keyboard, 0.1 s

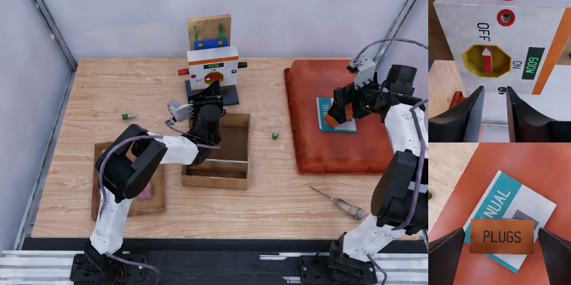R 373 784 592, -35 61 71, 89 -2 46, 87. L -8 785 664, -13 5 99, -2 -100 5, 25. Camera 947, -1 86 51, 100 1 0

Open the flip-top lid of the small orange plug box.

R> s1
